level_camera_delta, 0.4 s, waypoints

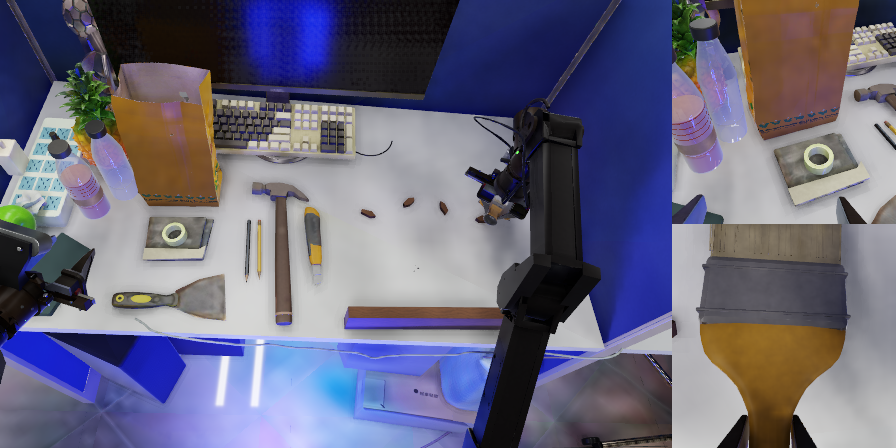R 392 742 488, 4 100 3, 85 -2 -53, 21. L -326 645 314, 27 34 90, 96 0 -28, 61. Camera 846, 9 86 51, 99 -10 0

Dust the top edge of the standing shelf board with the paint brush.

R504498496498500497479 L500500500500500500499
